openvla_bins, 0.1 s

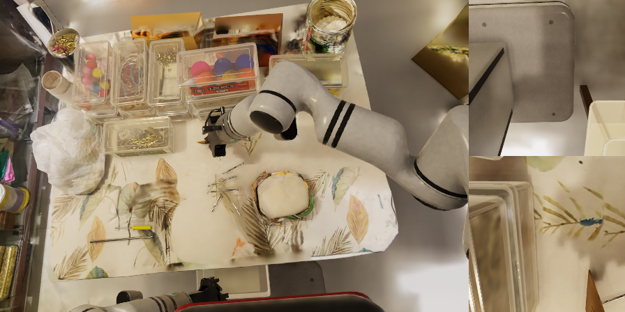R -57 -36 698, -35 11 93, 14 99 -6, 1. L -25 312 681, 54 22 81, -7 -95 31, 2. Camera 715, -11 -27 -96

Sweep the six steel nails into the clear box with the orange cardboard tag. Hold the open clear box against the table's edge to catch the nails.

128 128 127 128 128 128 0 128 128 128 128 128 128 0
